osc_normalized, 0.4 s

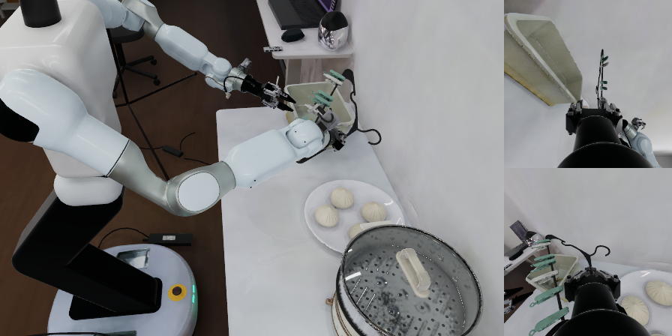R 759 83 188, 64 59 -49, 47 -81 -35, 6. L 615 253 201, 83 -51 -23, 2 -38 92, 52. Camera 357 -862 974, 8 72 -69, 99 -11 0

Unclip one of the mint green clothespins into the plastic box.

[0.000, 0.000, 0.000, 0.000, 0.000, 0.000, 1.00, -0.165, -0.239, -0.032, 0.003, 0.002, 0.000, -0.14]
